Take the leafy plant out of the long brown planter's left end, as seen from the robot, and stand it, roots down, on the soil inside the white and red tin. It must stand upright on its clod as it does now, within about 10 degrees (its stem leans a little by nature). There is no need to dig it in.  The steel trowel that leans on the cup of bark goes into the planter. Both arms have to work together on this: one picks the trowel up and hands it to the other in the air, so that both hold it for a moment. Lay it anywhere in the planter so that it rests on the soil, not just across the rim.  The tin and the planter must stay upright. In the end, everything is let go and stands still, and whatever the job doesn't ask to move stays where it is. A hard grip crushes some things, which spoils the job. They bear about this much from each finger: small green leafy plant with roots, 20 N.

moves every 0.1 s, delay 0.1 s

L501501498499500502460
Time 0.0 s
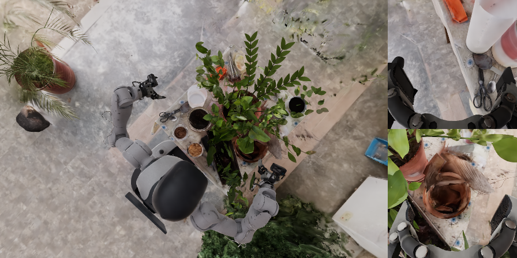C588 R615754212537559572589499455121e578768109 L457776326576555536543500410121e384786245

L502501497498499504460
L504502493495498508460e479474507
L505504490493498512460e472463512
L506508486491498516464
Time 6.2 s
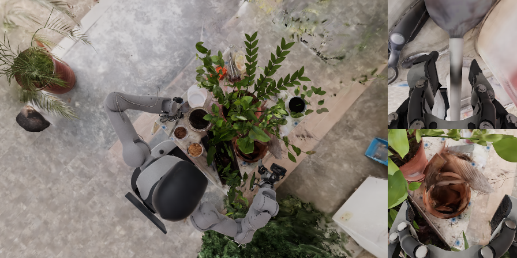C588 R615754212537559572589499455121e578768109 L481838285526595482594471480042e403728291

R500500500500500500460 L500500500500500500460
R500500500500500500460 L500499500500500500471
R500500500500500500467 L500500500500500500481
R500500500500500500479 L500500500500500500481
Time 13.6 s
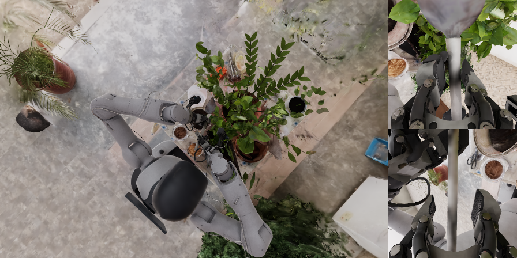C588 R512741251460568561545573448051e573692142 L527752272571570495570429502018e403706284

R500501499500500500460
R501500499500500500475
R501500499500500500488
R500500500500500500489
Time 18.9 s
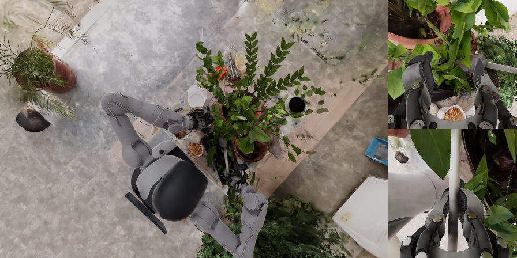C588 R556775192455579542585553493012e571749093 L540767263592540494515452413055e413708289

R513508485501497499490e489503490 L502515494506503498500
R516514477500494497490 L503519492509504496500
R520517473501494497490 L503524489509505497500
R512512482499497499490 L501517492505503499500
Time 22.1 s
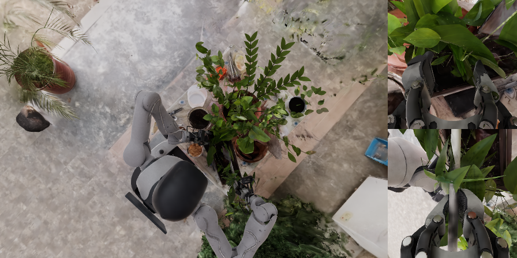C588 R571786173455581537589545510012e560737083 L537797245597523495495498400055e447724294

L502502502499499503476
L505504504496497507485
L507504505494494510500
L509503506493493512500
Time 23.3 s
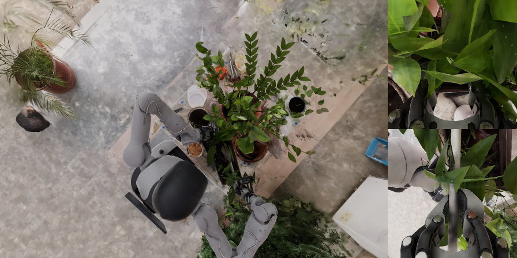C588 R571786173455581537589545510012e560737083 L546805254575566506528477407032e450716292

L520510510493493513500
L513507506496496508500
L513506504498498502500
L511510502499499502500
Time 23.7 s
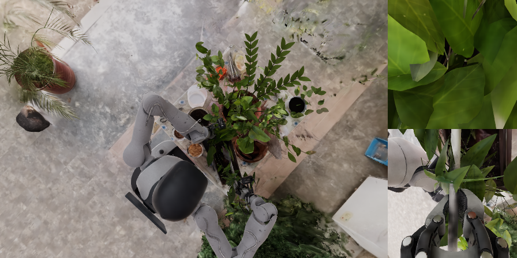C588 R571786173455581537589545510012e560737083 L552808257564576507539475411032e456716289

L511511503499499502500
L510509502499499502500
L507508501
L506505500499500501500
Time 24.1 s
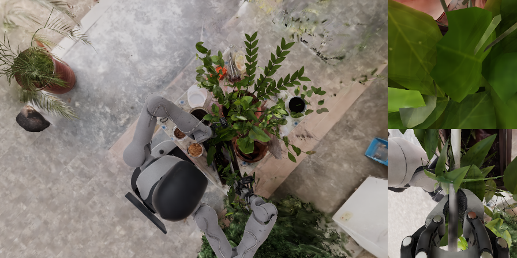C588 R571786173455581537589545510012e560737083 L556812258562578507541475412032e460718288

L504504500
L504504500
L504505500
L504505500
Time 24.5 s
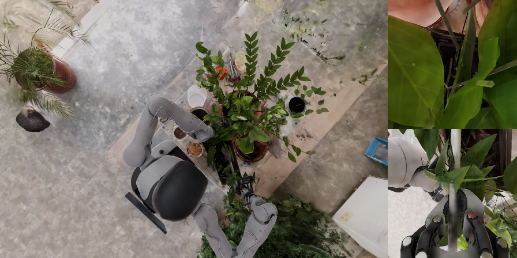C588 R571786173455581537589545510012e560737083 L558813259562578507541475412032e462718288

L504504500
L502504500
L501502500e504497497
Le503496498
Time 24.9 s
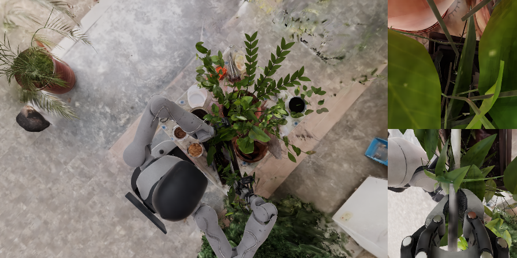C588 R571786173455581537589545510012e560737083 L559814259562578506541475412032e463719288

hold
hold
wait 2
L500500500499500500494
L500501500500500500494
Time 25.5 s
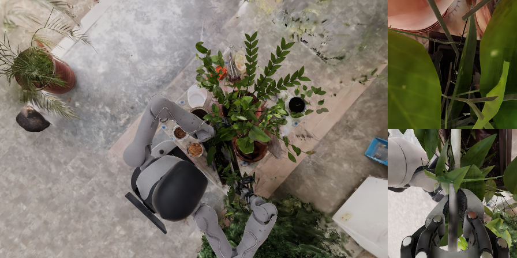C588 R571786173455581537589545510012e560737083 L559814259562578506541475412030e464718287

L499501500500499500488
L499501500500500500488
L499501498499500500488
L500500500500500500490
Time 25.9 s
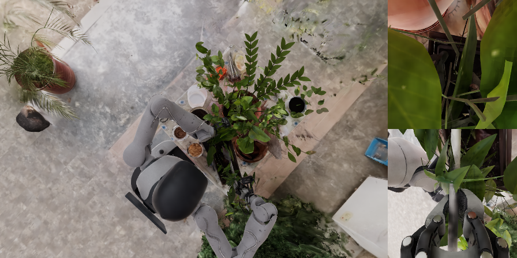C588 R571786173455581537589545510012e560737083 L559814259562578506541474412014e464718287

L500500500500500500492
hold
hold
hold
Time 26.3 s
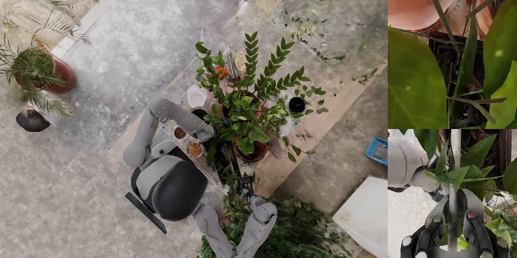C588 R571786173455581537589545510012e560737083 L559815259562578506541474412008e463718287

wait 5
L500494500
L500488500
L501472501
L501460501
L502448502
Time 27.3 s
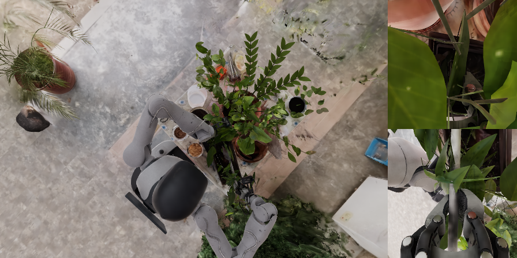C588 R571785173455581537589545510012e560737083 L559808258561579506541475412008e461714287

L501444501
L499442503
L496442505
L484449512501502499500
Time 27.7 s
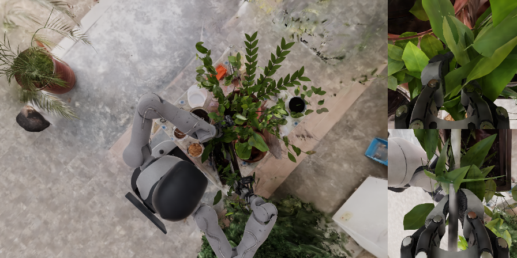C588 R571785173455581537589545510012e560737083 L558784259561579505541474412004e454703285

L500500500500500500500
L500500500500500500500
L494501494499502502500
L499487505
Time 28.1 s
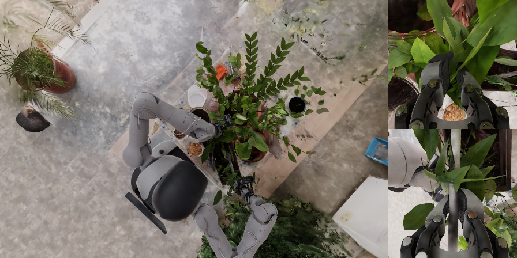C588 R571785173455581537589545510012e560737083 L556779260562579505539474412004e450700284

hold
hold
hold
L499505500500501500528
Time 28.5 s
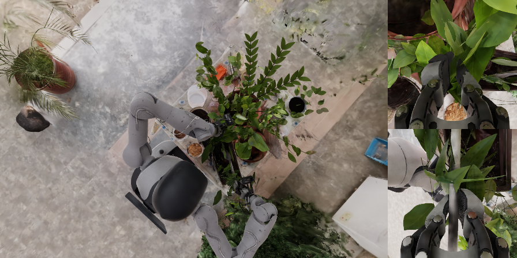C588 R571785173455581537589545510012e560737083 L556779260562578505539474412004e448699284

L499510499500502500528
L496524497500505501518
L494534496500507501500
L494526497499504501500
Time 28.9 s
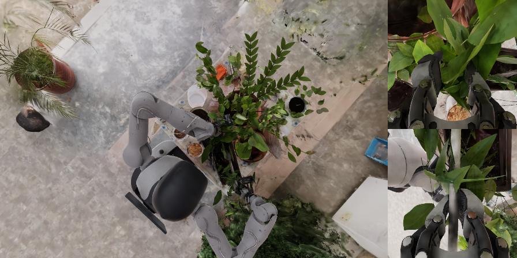C588 R571785173455581537589545510012e560737083 L555784259562578502534475409031e449701285

L495526496499504501500
L496530495500507500500
L493537496500507501500
L498536497499506501500
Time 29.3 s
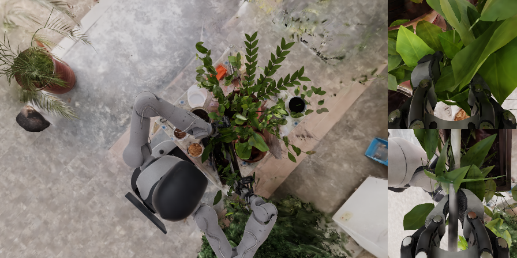C588 R571785173455581537589545510012e560737083 L553795257562578496526475407031e451705287

L503533497499505501500
L504529498500503501500
L507522498
L509516498
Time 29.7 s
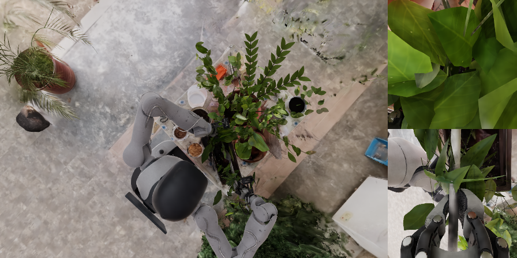C588 R571785173455581537589545510012e560737083 L555807256561579492521474406031e456711288

L510512499500501500500
L508509499
L506508500
L504507499
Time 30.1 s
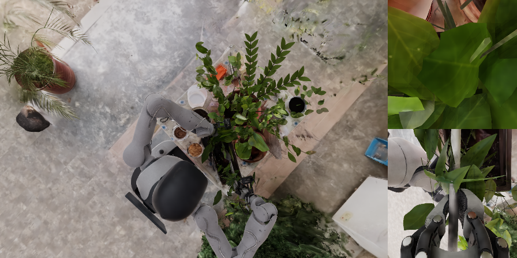C588 R571785173455581537589545510012e560737083 L558811256561579492520474405031e460714287

L504505499
L504504499
L505504500
L505504499e503507501
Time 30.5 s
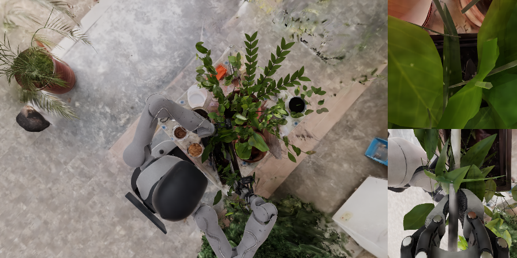C588 R571785173455581537589545510012e560737083 L559813256561579492520474405031e462715287

L504504499
L502503499
hold
hold
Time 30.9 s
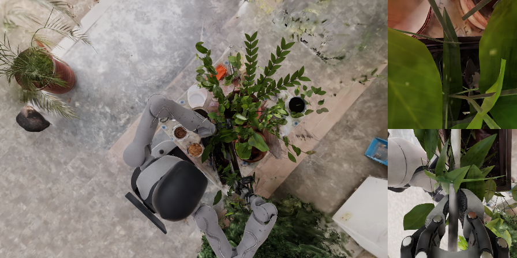C588 R571785173455581537589545510012e560737083 L561814256561579492520474405031e463717287

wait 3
L500500500500501500494
L500500500500501500494
L500500500500500500488
L500500500500500500488
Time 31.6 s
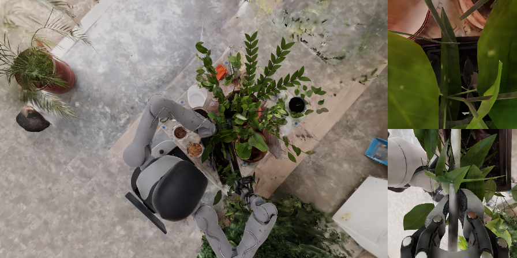C588 R571785173455581537589545510012e560737083 L561814256561579491519474405023e463717287

L500500500500500500488
L500500500500500500490
L500500500500500500493
hold
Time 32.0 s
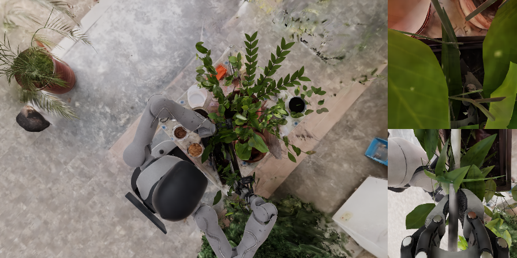C588 R571785173455581537589545510012e560737083 L561814256561579491519474405009e463717287

hold
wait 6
L500494500
L500488500
L500471501
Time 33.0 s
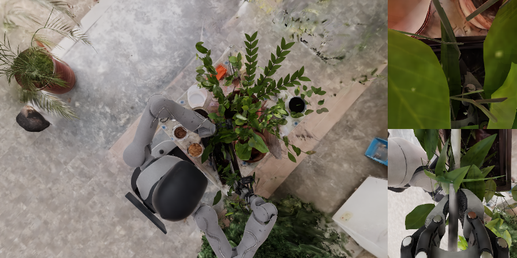C588 R571785173455581537589545510012e560737083 L561812255561579491519474405008e462715287

L500458501
L502446502
L502442501
L499440504
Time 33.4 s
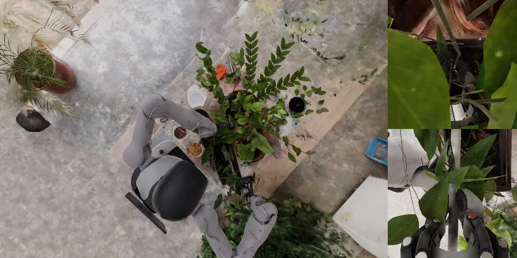C588 R571785173455581537589545510012e560737083 L560797255560579491520474405008e457707286

L494441506
L481449514e461483502
L471457520e452489504
L467475523
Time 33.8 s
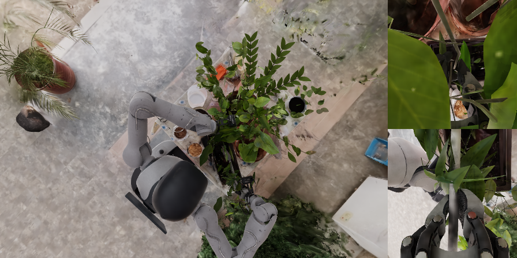C588 R571785173455581537589545510012e560737083 L555776259560579491519474405008e445699285

L468488521
L467497520
L480497512
L481499513
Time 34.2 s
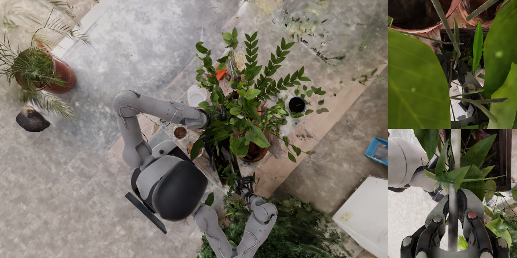C588 R571785173455581537589545510012e560737083 L543771266561579491519474405008e429699287

L473501516
L469502520
L480501512
L484501510
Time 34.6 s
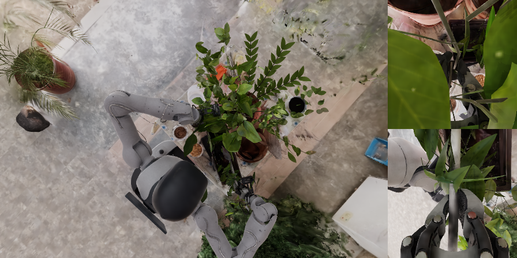C588 R571785173455581537589545510012e560737083 L533772272561579491519474405008e418701287

L483501510
L483501511
L486500508
L489500507
